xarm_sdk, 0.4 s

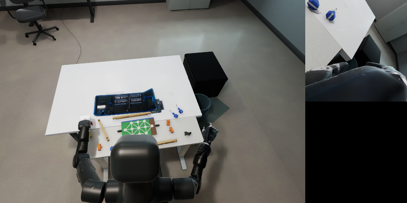R 454 -494 135, 92 14 -37, 38 -55 74, 29, tips -33 86 168, -36 139 179, -33 94 115, -52 94 112, -70 99 108. L 527 430 37, 0 0 -100, 96 28 0, 14, tips 4 93 163, 5 134 174, 14 99 111, 32 102 111, 50 107 111. Camera -87 -48 1237, 57 -3 -82, -3 -100 2
right.set_servo_cartesian([454.0, -494.2, 135.2, 116.3, -34.1, 82.9])
right.set_gripper_position(289)
right.move_thumb(-33.2, 86.4, 167.7)
right.move_index(-36.1, 138.6, 178.7)
right.move_middle(-33.2, 93.8, 115.3)
right.move_ring(-51.8, 94.4, 112.5)
right.move_little(-70.1, 98.6, 108.5)
left.set_servo_cartesian([526.9, 430.1, 37.2, -179.8, 0.2, 106.6])
left.set_gripper_position(137)
left.move_thumb(3.6, 93.3, 162.9)
left.move_index(5.4, 133.7, 174.3)
left.move_middle(13.5, 99.0, 111.3)
left.move_ring(32.1, 102.4, 110.9)
left.move_little(49.6, 107.0, 110.5)

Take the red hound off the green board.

right.set_servo_cartesian([454.0, -494.3, 135.0, 116.3, -34.0, 82.9])
right.set_gripper_position(331)
right.move_index(-36.1, 138.2, 178.6)
left.set_servo_cartesian([526.2, 428.6, 28.7, -179.4, 0.4, 106.4])
left.set_gripper_position(47)
left.move_thumb(3.6, 93.2, 162.9)
